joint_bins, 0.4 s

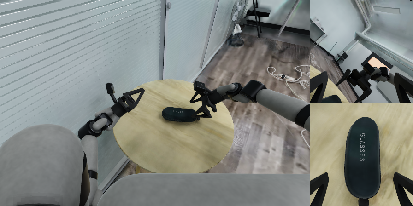R joints -30 45 -39 -89 13 8 -60, 531 -115 92, 5 70 -71, 100 -9 -1, 90. L joints 15 12 13 -106 52 39 -66, 529 115 194, 48 -77 41, -71 -8 70, 89. Torso joints 600. Base. Camera 62 59 610, 70 0 -72, 0 -100 0

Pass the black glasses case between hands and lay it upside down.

128 127 128 131 127 128 129 254 128 128 128 128 128 128 128 253 128 128 128 128
